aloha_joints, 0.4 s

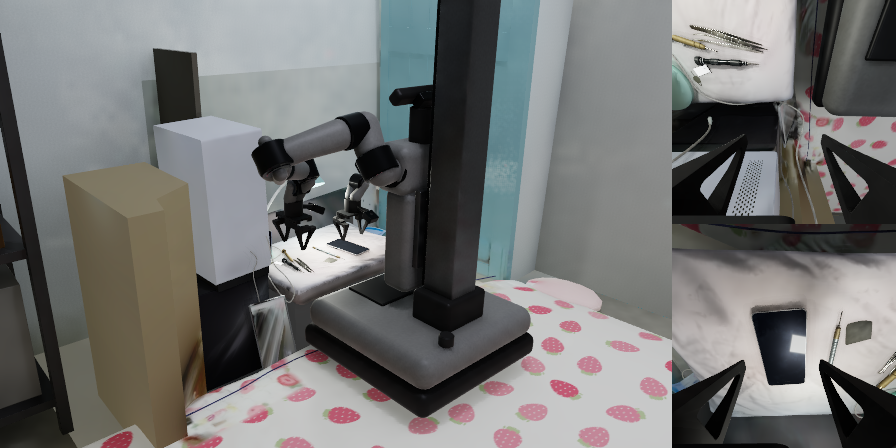R joints -53 42 -65 -88 -54 -51 -56, 416 -141 132, 1 0 -100, -5 100 0, 89. L joints -55 74 -74 -141 -6 58 -58, 305 192 221, 0 1 -100, -100 -3 0, 89. Camera -1073 1162 894, 72 -60 -34, -64 -77 0
[-0.957, 1.293, -1.285, -2.470, -0.096, 1.017, -1.016, 0.99, -0.920, 0.741, -1.132, -1.534, -0.935, -0.882, -0.969, 0.99]

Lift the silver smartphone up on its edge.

[-0.957, 1.293, -1.285, -2.470, -0.096, 1.017, -1.016, 0.99, -0.893, 0.690, -1.105, -1.466, -1.020, -0.948, -0.921, 0.99]
